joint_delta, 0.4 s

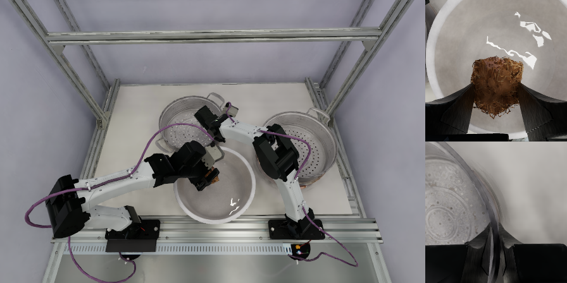R joints 42 125 93 -35 35 66, 405 -28 54, 62 -20 -76, -46 -88 -13, 9. L joints -58 73 50 -27 1 0, 174 31 137, 34 -55 -76, -84 -54 2, 65. Camera -165 -16 953, 51 2 -86, 1 -100 -2

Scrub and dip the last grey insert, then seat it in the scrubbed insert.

R495514531490498503491 L443579449633447449460
